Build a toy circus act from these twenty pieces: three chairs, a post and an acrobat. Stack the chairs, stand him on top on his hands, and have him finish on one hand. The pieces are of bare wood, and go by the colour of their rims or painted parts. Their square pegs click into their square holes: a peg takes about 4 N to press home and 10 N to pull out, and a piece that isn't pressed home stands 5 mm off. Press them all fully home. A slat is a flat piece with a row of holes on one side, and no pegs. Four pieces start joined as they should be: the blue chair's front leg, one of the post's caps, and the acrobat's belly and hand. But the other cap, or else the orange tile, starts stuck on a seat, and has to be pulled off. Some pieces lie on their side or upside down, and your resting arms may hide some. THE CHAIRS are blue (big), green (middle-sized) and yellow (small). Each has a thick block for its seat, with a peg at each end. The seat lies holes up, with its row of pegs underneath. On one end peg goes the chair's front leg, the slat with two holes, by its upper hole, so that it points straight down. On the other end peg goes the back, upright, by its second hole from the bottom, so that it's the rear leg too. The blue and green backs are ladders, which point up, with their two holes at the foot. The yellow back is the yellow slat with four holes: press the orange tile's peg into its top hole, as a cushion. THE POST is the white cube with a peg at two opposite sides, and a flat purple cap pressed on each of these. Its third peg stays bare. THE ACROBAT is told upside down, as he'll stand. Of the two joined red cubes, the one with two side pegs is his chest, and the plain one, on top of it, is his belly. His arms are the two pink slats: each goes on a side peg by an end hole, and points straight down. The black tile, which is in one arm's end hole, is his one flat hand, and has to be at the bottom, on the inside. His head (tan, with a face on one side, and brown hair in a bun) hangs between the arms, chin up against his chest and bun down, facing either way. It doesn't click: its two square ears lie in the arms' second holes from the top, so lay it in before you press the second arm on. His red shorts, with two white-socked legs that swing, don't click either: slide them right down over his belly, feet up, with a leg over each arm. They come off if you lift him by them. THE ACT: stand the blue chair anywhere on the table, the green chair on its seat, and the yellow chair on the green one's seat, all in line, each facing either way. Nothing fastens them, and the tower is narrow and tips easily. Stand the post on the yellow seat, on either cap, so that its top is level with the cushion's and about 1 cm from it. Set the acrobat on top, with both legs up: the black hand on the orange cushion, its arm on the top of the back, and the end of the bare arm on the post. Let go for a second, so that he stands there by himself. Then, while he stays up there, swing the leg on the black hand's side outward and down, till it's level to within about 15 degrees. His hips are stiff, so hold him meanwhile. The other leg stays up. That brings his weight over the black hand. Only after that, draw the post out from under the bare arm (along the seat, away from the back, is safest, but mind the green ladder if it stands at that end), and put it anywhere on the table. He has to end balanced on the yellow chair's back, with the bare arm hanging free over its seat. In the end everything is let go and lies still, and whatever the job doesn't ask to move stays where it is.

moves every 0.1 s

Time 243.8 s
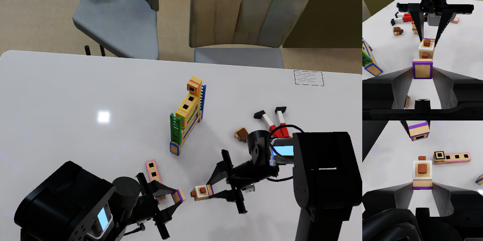C559 R519725327429569487480498598031 L500717322575553540542510410031

R492494501498500502490 L510497503501500497490
R496495500 L504498502
R499496500 L502498501
R500496500 L501498500
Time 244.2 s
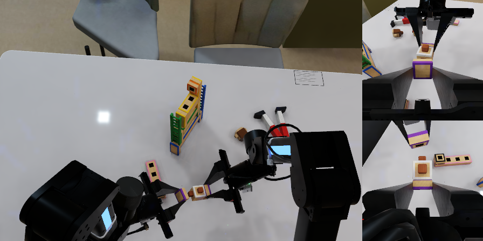C559 R518725327429569486480500598031 L502717322575551541542510410031

R499496501 L501497501
R499496501 L501497501
R500496501 L501498500
R500497500
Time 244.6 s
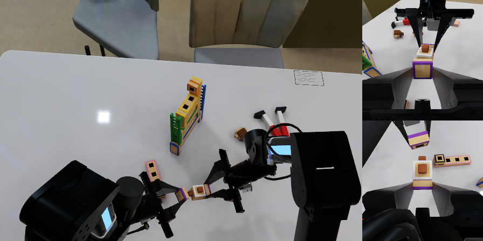C559 R517725327428568485480500598031 L502717323576551541542510410031

hold
hold
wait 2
L502503500500499500490
L503506500
